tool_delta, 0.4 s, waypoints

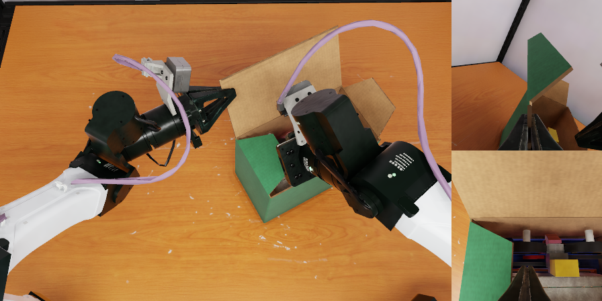R 93 638 291, -29 77 58, 90 1 44, 0. L -8 603 356, 88 0 47, 42 -46 -78, 2. Camera 850, -2 92 40, 100 2 0

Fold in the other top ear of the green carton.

R519561469502500496500 L499503501499500500498
